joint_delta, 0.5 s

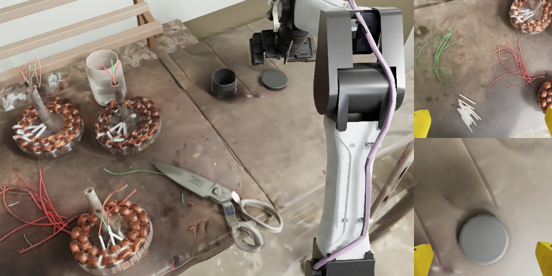R joints -16 123 98 -35 0 -2, 507 -394 75, 46 -13 -88, -25 -97 1, 85. L joints 12 77 98 -83 7 12, 276 291 307, 48 -2 -88, -2 -100 1, 94. Camera -125 2 702, 58 -21 -78, -33 -94 1

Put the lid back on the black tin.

R498535495517497516501
